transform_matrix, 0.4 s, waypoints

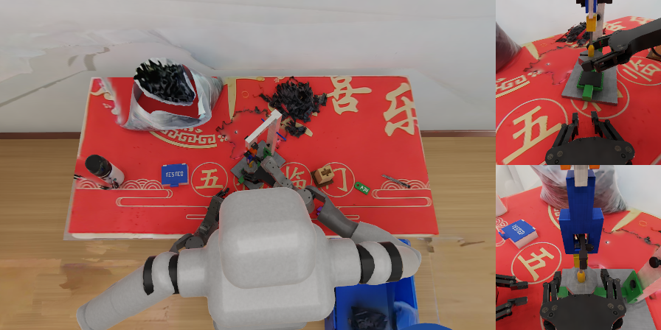R 365 18 93, 65 65 -38, 71 -70 1, 68. L 280 97 44, 81 -49 -33, -52 -86 0, 22. Camera 0 44 1200, 32 -1 -95, -5 -100 0
right matrix: 0.260 0.711 0.653 0.365 0.280 -0.703 0.653 0.018 0.924 0.013 -0.382 0.093; gripper: 0.068
left matrix: 0.285 -0.517 0.807 0.280 -0.171 -0.856 -0.488 0.097 0.943 0.002 -0.332 0.044; gripper: 0.022

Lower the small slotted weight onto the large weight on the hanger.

right matrix: 0.190 0.857 0.478 0.284 0.332 -0.515 0.791 -0.103 0.924 0.008 -0.382 0.082; gripper: 0.069
left matrix: 0.286 -0.517 0.807 0.280 -0.172 -0.856 -0.488 0.097 0.943 0.001 -0.334 0.044; gripper: 0.023
